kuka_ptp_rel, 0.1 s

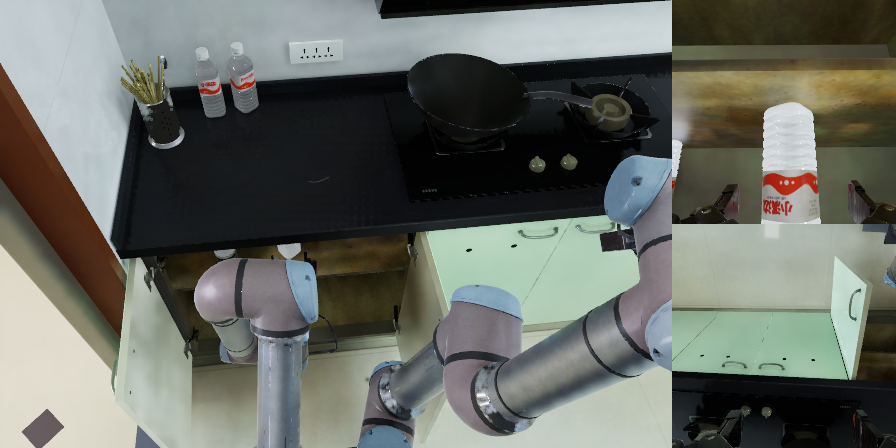R joints -19 -74 1 -11 -60 -109, 155 -557 406, 50 -10 -86, 4 100 -9, 88. L joints -99 -133 -131 64 99 -3, 591 -12 -213, 95 0 -32, 0 100 0, 87. Camera -262 -51 1083, 59 -7 -80, -11 -99 0

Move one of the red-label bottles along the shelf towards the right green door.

L: PTP_REL {A1 0.16, A2 -1.01, A3 1.75, A4 0.10, A5 -0.10, A6 0.23}
